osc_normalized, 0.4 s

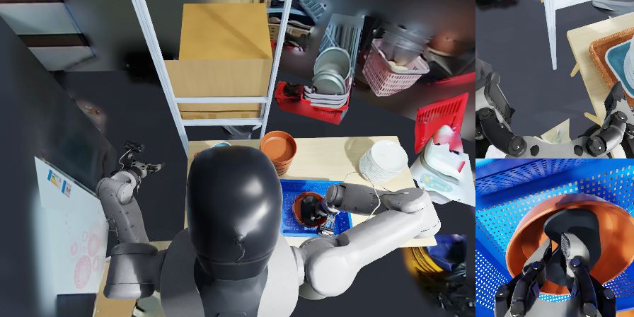R 243 -400 47, -7 16 -99, 28 95 13, 12. L 457 339 253, 78 -23 -58, -28 -96 -1, 121. Camera -43 -7 1246, 45 -3 -89, -3 -100 2

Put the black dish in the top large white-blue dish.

[0.006, 0.001, 0.009, 0.004, -0.006, -0.008, 1.00, 0.000, 0.000, 0.000, 0.000, 0.000, 0.000, -1.00]
